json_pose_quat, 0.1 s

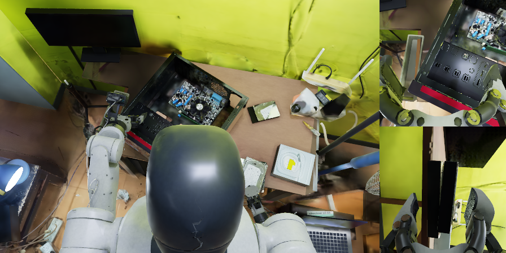R 213 -240 24, 92 38 -11, 10 4 99, 74. L 457 251 268, 80 -11 -59, -15 -99 -2, 121. Camera 6 -10 1352, 34 2 -94, 4 -100 -1
{"right": {"position": [0.213, -0.240, 0.024], "rotation": [0.373, 0.412, 0.619, 0.555], "gripper": 0.074}, "left": {"position": [0.457, 0.251, 0.268], "rotation": [0.024, 0.890, -0.069, 0.450], "gripper": 0.121}}

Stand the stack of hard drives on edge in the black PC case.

{"right": {"position": [0.220, -0.235, 0.025], "rotation": [0.372, 0.413, 0.616, 0.558], "gripper": 0.034}}
